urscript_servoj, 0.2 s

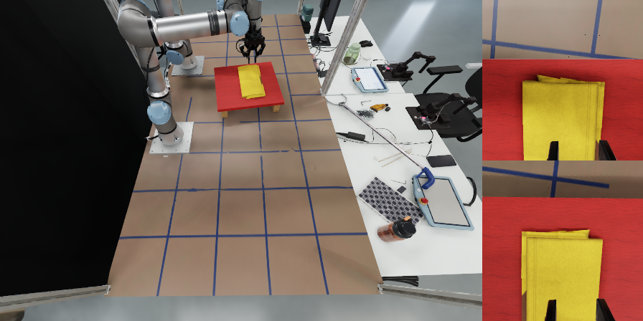R joints 104 -82 82 -91 -89 -263, 506 -102 338, 0 0 -100, -99 -13 0, 33. L joints -98 -94 -87 -88 89 -106, 505 168 337, -1 0 -100, 99 13 -1, 33. Camera 468 -1109 985, -3 50 -87, 100 0 -3
servoj([1.8217, -1.4352, 1.4393, -1.5926, -1.5531, -4.5923]) # right
rq_move(158) # right
servoj([-1.7072, -1.6463, -1.5159, -1.5435, 1.5555, -1.8422]) # left
rq_move(158) # left

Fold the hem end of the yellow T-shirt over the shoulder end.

halt
